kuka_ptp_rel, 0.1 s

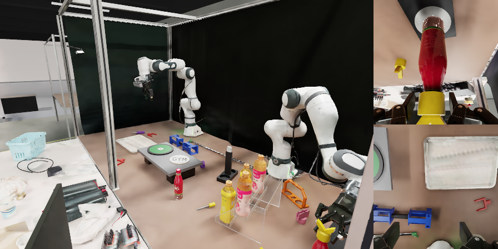R joints 8 -1 1 -93 -1 83 6, 502 -445 448, -15 -4 -99, 4 -100 3, 87. L joints 43 29 10 -105 -80 130 -61, 539 1015 174, 79 -12 -60, 15 99 0, 55. Camera 1284 1222 755, -56 -78 -28, -82 58 0

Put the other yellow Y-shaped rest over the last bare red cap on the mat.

R: GRIP(87.3)
L: PTP_REL {A1 0.07, A2 -0.17, A3 0.07, A4 -0.16, A5 0.09, A6 -0.13, A7 0.03}
L: GRIP(54.6)
